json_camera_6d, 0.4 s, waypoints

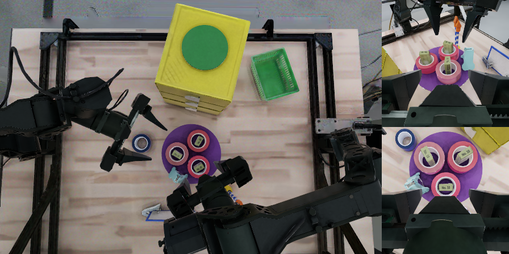R 26 114 517, -19 -25 95, 87 -49 5, 78. L -89 40 509, 81 43 41, -48 88 2, 78. Camera 699, 2 -8 -100
{"right": {"position": [0.026, 0.114, 0.517], "rotation": [-0.455, -0.835, -0.311, 0.869, -0.492, 0.050], "gripper": 0.078}, "left": {"position": [-0.089, 0.040, 0.509], "rotation": [0.352, 0.211, -0.912, -0.477, 0.879, 0.019], "gripper": 0.078}}

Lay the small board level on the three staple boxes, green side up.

{"right": {"position": [0.026, 0.114, 0.517], "rotation": [-0.454, -0.835, -0.311, 0.869, -0.492, 0.051], "gripper": 0.079}, "left": {"position": [-0.171, 0.037, 0.635], "rotation": [0.675, 0.338, -0.656, -0.497, 0.865, -0.066], "gripper": 0.079}}
